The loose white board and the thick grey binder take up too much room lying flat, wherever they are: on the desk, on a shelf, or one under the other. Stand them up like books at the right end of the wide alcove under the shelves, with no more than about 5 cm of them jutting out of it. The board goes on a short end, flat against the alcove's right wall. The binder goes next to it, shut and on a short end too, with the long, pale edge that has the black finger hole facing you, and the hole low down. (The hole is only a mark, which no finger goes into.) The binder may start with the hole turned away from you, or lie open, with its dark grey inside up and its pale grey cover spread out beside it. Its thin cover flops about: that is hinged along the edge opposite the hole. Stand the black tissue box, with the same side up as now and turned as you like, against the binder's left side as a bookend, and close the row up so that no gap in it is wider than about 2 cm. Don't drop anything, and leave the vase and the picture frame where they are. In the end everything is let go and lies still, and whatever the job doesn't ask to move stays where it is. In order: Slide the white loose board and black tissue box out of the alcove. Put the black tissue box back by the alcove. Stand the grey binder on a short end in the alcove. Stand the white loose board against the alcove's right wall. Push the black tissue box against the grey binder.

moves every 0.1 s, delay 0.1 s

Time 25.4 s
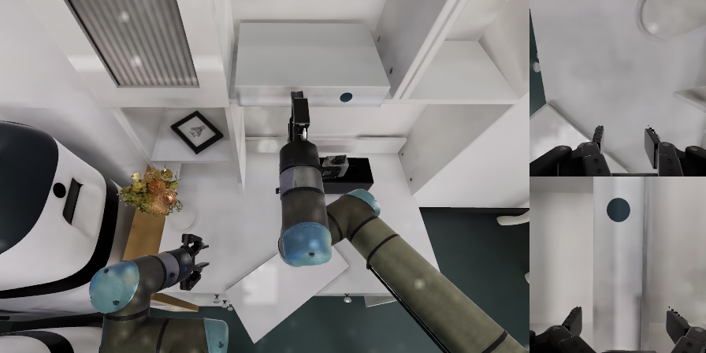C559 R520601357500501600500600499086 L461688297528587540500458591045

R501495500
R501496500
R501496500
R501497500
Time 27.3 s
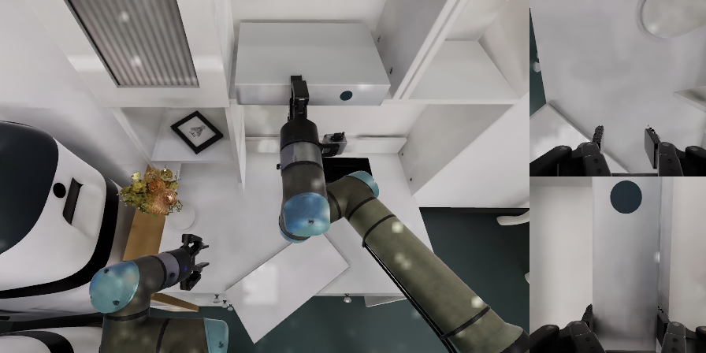C559 R520599368500500600500600500061 L461688297528587540500458591045

R499502500500500500460
R499501500500500500460
hold
R501501494
R502501488
R504501481
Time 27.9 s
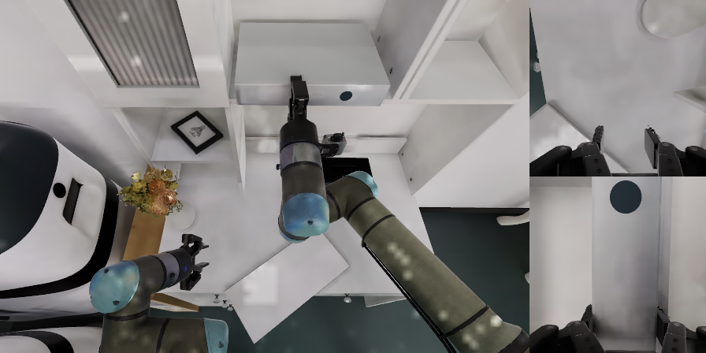C559 R520599368500500600500600500061 L461688297528587540500458591045

R505500479
R505500480
R504500483
R502500490
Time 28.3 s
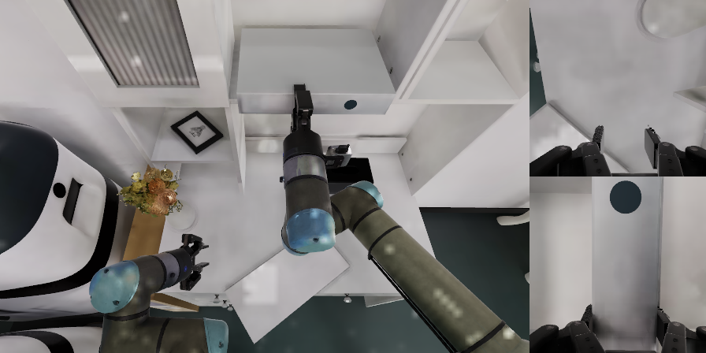C559 R522600360500500600500600500061 L461688297528587540500458591045

R501499495
hold
hold
hold
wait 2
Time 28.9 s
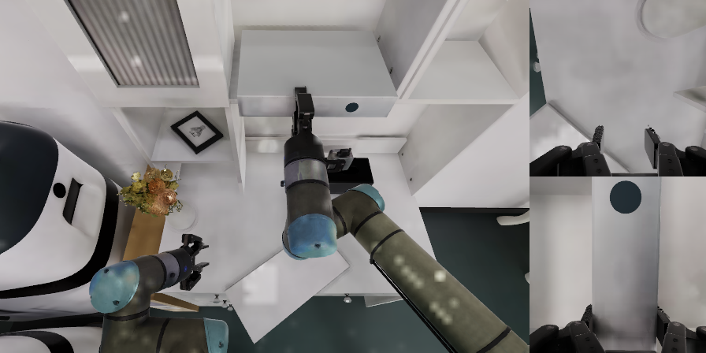C559 R522599359500500600499600500061 L461688297528587540500458591045

hold
hold
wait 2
R500501500500500500517
R500501500500500500517
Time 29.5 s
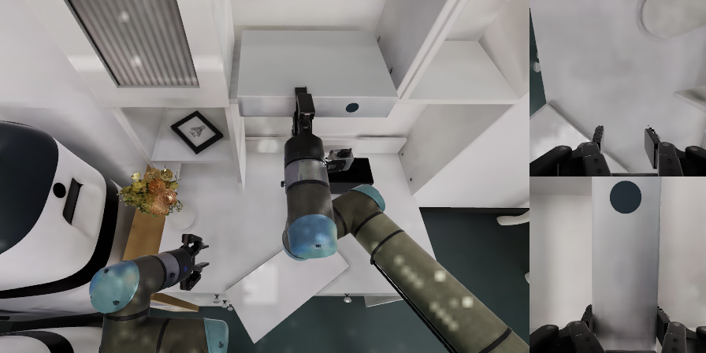C559 R522599359500500600500600500061 L461688297528587540500458591045

R500501500500500500517
R500501500500500500512
R500501508
R499501517
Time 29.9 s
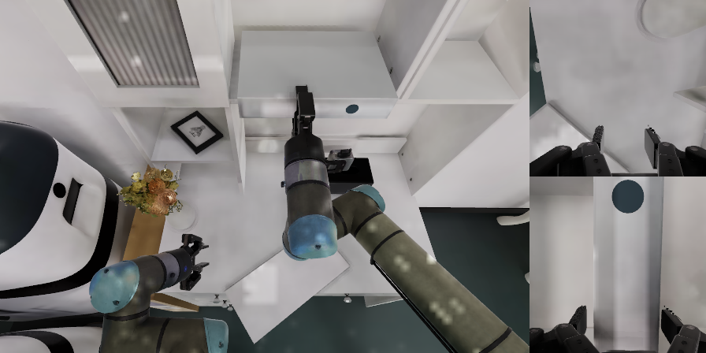C559 R522600359500500600500600500078 L461688297528587540500458591045

R499501523
R499500523
R500500515500500500460
R500499508500500500460
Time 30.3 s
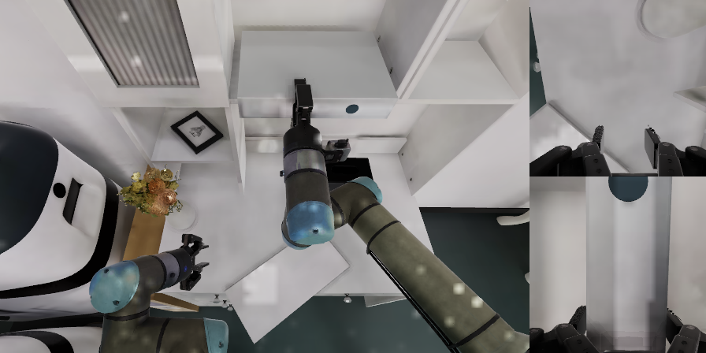C559 R522600366500500600500600500077 L461688297528587540500458591045

R500500502500500500460
R500499502500500500460
R500499501500500500460
R500499501500500500460
